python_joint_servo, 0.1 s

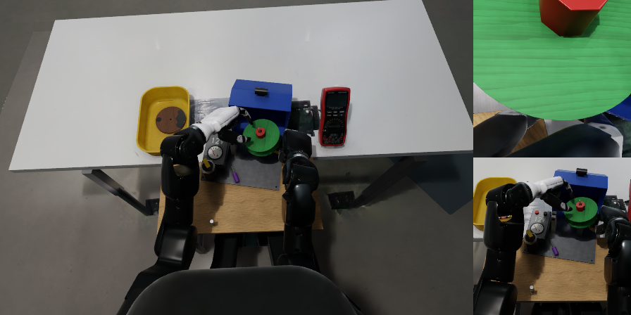R joints -42 11 -15 2 -102 11 55, 531 -115 56, 25 29 -92, 95 -24 18, 0, tips -6 98 165, -6 127 174, -16 96 119, -34 97 119, -51 98 109. L joints -57 -1 6 10 58 13 -64, 537 -24 162, -7 -69 -73, 98 -19 9, 38, tips -14 90 170, -15 151 177, 1 103 122, 22 107 121, 38 109 117. Camera 154 -11 853, 40 3 -91, -2 -100 -5
right.servo_j([-0.725, 0.197, -0.259, 0.027, -1.772, 0.188, 0.961])
right.gripper.move(0.000)
right.move_thumb(-0.006, 0.098, 0.165)
right.move_index(-0.006, 0.127, 0.174)
right.move_middle(-0.016, 0.096, 0.119)
right.move_ring(-0.034, 0.097, 0.119)
right.move_little(-0.051, 0.098, 0.109)
left.servo_j([-0.989, -0.023, 0.101, 0.180, 1.018, 0.222, -1.121])
left.gripper.move(0.038)
left.move_thumb(-0.014, 0.090, 0.170)
left.move_index(-0.015, 0.151, 0.177)
left.move_middle(0.001, 0.103, 0.122)
left.move_ring(0.022, 0.107, 0.121)
left.move_little(0.038, 0.109, 0.117)

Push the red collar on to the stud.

right.servo_j([-0.725, 0.195, -0.262, 0.036, -1.770, 0.188, 0.967])
right.move_thumb(-0.006, 0.097, 0.165)
left.servo_j([-0.972, -0.021, 0.077, 0.132, 1.053, 0.217, -1.121])
left.gripper.move(0.044)
left.move_index(-0.015, 0.150, 0.177)
